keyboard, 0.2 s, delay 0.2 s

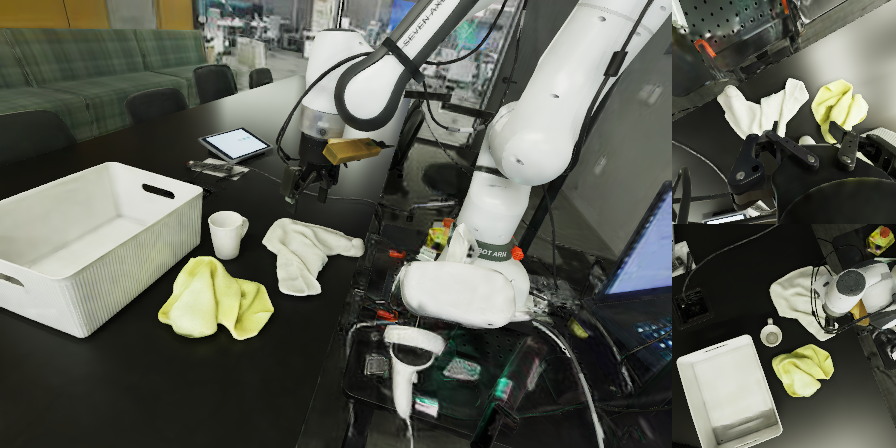R -13 363 639, -6 100 -3, -66 -6 -75, 88. Camera 575, 8 53 85, 99 -14 0

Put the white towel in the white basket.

> a3 f20 w6 e4 l1
